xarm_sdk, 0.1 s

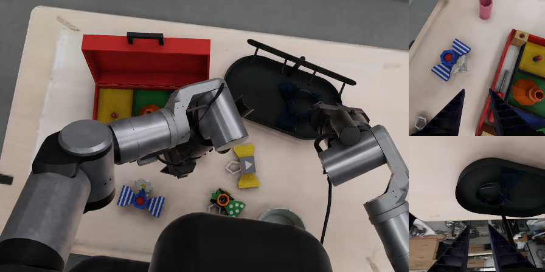R 447 -228 117, 46 1 -89, -3 100 0, 33. L 276 130 87, -27 46 -85, 89 46 -3, 43. Camera 137 10 1222, 18 2 -98, 14 -99 0
right.set_servo_cartesian([446.5, -227.9, 117.2, -179.9, 27.3, -178.4])
right.set_gripper_position(273)
left.set_servo_cartesian([276.4, 129.7, 87.0, -177.9, -32.2, 116.1])
left.set_gripper_position(357)

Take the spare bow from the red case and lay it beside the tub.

right.set_servo_cartesian([446.6, -227.9, 117.2, -179.9, 27.3, -178.5])
right.set_gripper_position(282)
left.set_servo_cartesian([289.4, 127.1, 86.2, -178.7, -32.2, 107.1])
left.set_gripper_position(349)
